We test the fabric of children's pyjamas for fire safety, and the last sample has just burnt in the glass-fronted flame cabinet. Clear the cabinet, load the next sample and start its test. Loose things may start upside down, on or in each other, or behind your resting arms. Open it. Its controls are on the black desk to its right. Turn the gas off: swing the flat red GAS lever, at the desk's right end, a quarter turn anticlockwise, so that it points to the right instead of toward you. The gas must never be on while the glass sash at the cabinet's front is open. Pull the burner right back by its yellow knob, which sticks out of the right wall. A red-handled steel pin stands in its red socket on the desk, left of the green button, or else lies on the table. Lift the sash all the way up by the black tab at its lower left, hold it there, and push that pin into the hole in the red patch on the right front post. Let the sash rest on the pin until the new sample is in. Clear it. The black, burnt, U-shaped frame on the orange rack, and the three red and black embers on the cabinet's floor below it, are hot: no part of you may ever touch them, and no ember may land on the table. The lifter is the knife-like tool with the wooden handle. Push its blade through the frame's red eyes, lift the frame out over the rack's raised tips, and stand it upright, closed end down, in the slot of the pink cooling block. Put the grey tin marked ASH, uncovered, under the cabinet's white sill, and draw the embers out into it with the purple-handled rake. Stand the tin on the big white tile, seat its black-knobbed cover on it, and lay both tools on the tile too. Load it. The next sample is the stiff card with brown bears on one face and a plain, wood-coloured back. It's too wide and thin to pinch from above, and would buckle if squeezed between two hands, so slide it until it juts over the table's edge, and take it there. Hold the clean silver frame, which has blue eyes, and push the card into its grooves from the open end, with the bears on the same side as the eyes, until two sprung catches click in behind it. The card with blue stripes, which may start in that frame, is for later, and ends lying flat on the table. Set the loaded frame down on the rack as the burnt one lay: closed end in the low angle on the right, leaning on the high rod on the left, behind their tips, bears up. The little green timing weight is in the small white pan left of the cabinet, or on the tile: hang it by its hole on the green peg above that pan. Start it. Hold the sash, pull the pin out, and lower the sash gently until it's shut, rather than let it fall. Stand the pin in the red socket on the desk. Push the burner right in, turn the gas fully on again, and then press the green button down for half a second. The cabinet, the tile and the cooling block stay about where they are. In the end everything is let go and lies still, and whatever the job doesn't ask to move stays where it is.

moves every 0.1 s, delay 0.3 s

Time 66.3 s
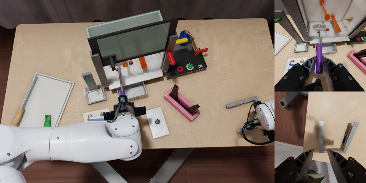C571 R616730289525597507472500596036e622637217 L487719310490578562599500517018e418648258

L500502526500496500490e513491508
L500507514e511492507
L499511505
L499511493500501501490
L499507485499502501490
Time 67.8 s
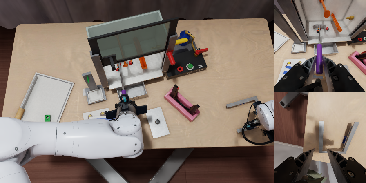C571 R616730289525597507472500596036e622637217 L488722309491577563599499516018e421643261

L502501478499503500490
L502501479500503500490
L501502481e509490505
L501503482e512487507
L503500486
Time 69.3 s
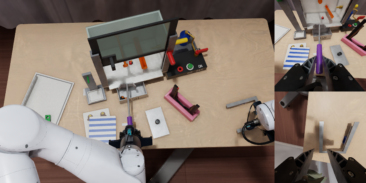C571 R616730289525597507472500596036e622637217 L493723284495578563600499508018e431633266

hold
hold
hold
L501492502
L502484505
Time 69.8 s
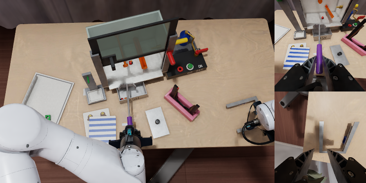C571 R616730289525597507472500596036e622637217 L493723284495578563600499508018e432631267

L508487520501499500490e507482501
L511495531501498500490e513485503
L513497538502498501490
L513499536
L510499535501497499490
L504500533500496499490
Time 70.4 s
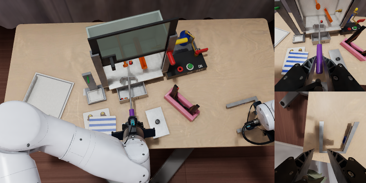C571 R616730289525597507472500596036e622637217 L495719293493578562600501510018e434627267

L501500532500495500490e506498501
L500500533500495500490e508498501
L500500530501497500490
L499501526501496500490
L501507513
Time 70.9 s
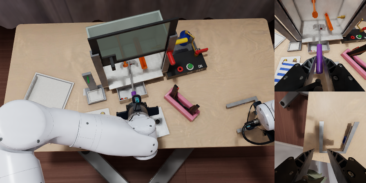C571 R616730289525597507472500596036e622637217 L498720310489578562599501516018e437627268

L502512504
L505510497
L507506496500501500490
L505502489500502500490
L502501484500502500490
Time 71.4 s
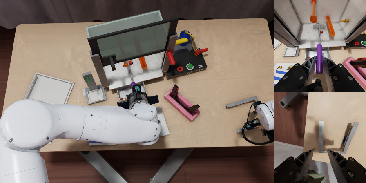C571 R616730289525597507472500596036e622637217 L497722318487577562598501520018e440629269

L500501480499503500490
L499500482
L497500481500502500490
L497500480500503500490
L496500480500503500490
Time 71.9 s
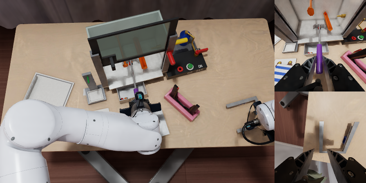C571 R616730289525597507472500596036e622637217 L500723311489578562599501516018e440629269

L495499480500503500490
L496500480e503491500
L497500482500502500490e506490500
L500499484
L501499485
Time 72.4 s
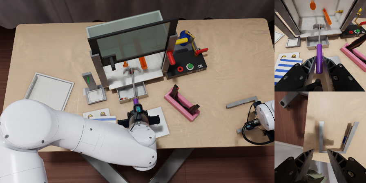C571 R616730289525597507472500596036e622637217 L499723301492578563599500512018e439628269

L502500485
L502500486
L502500486
L502500485500501501490e511494501
L502500485e512493501
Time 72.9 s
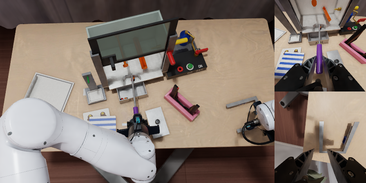C571 R616730289525597507472500596036e622637217 L499723293493577563599500510018e442626269

L502499487
L501500492
L501500497
hold
hold
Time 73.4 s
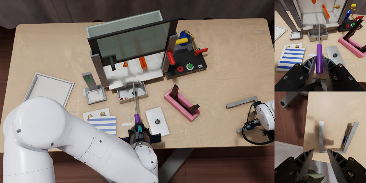C571 R616730289525597507472500596036e622637217 L500723287493578563600501510018e446624270

hold
hold
hold
hold
L498489500500502499490
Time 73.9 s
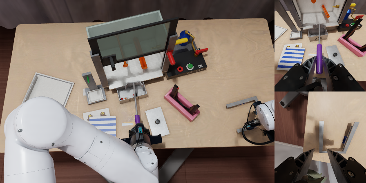C571 R616730289525597507472500596036e622637217 L500723286493578563600501510018e445624269

L496477499500503499490
L478482496501513497490
L461493492501523495490
L439503488500525497490
L435504489502525496490
L430507491502521498490
L429509494502518499490
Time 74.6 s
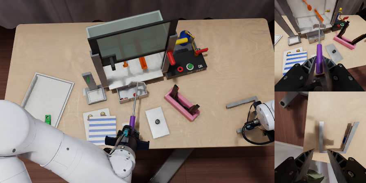C571 R616730289525597507472500596036e622637217 L492717283516576563598495481018e429614262

L429511499503515499490e462485453
L429513502504512500490e472494464
L432514505504508500490
L434515506504505500490
L435517509504501501490
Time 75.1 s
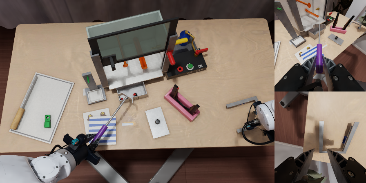C571 R616730289525597507472500596036e622637217 L461721277546571554581492442018e402603239

L437518511503497502490
L439517514503493502490
L440516517503490502490
L441515520502487502490
L443513524501485502490
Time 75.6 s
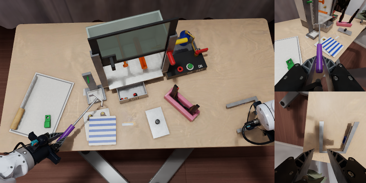C571 R616730289525597507472500596036e622637217 L429728280548567557578496438018e395607230

L445509527500483502490
L447507528499482501490
L461508522500486500490
L474510516500490500490
L488517507499495500490
